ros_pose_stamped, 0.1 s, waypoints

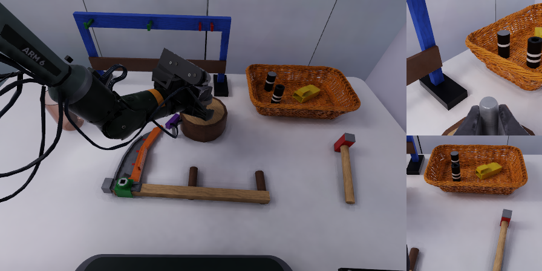R 109 -299 274, 87 -1 -50, 0 -100 2, 100. L 393 -31 126, 68 -68 -26, -70 -71 1, 12. Camera -19 -18 439, 65 -3 -76, 0 -100 3
right_pose: {position: {x: 0.1092, y: -0.2991, z: 0.2738}, orientation: {x: 0.865, y: 0.007, z: 0.502, w: 0.010}}
right_gripper: {position: 0.0998}
left_pose: {position: {x: 0.3928, y: -0.0310, z: 0.1257}, orientation: {x: 0.734, y: -0.301, z: 0.561, w: 0.234}}
left_gripper: {position: 0.0118}

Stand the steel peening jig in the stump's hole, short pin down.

right_pose: {position: {x: 0.1092, y: -0.2992, z: 0.2739}, orientation: {x: 0.865, y: 0.007, z: 0.502, w: 0.010}}
left_pose: {position: {x: 0.3944, y: -0.0295, z: 0.1215}, orientation: {x: 0.734, y: -0.305, z: 0.560, w: 0.233}}
left_gripper: {position: 0.0000}
